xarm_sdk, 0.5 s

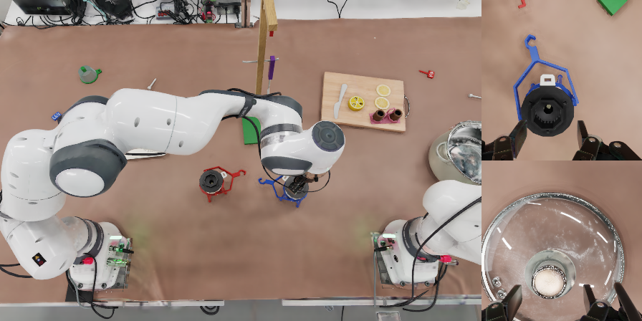R 78 -1014 84, 2 2 -100, -51 86 1, 70. L 171 -162 168, 4 -2 -100, 76 -65 4, 58. Camera -92 24 1045, 36 1 -93, 0 -100 -1
right.set_servo_cartesian([77.9, -1014.5, 84.1, 179.6, 1.3, -149.1])
right.set_gripper_position(705)
left.set_servo_cartesian([171.0, -162.5, 167.8, 177.8, -0.7, 49.2])
left.set_gripper_position(582)

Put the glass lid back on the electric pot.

right.set_servo_cartesian([76.0, -1023.8, 66.1, 179.7, 0.2, -149.0])
left.set_servo_cartesian([164.3, -157.5, 176.1, 180.0, -0.6, 49.4])
left.set_gripper_position(581)
